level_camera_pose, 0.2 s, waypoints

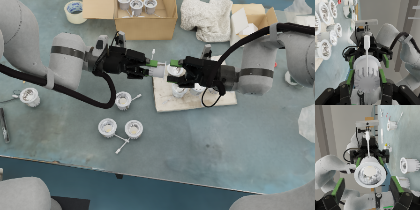R 87 692 482, -100 -1 10, -1 100 0, 85. L 39 698 493, 99 0 -12, 0 -100 0, 47. Camera 888, 7 89 45, 100 -7 0
R522673370400499510499600500085 L510674373599500488500400500047

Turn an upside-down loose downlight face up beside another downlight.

R517674372401500512500600500086 L510675373599501487501400500007
